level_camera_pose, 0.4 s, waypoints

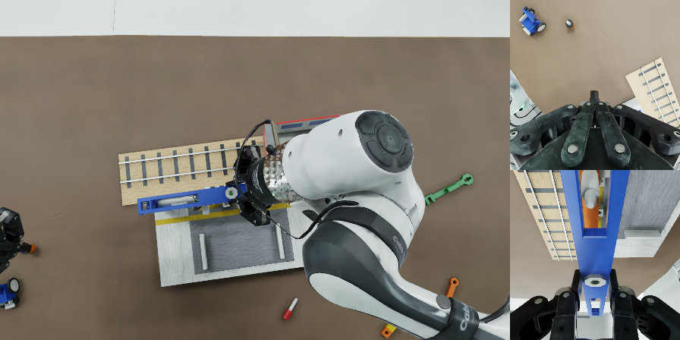R -30 646 58, -49 87 -7, 14 0 -99, 29. L -387 614 -38, 0 100 0, 37 0 93, 0. Camera 873, 1 99 15, 100 -1 0
R492662264451587493514500401029 L403654241500600500537500593000

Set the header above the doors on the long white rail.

R493663265450587495512501401000 L403654241500600500538500593000
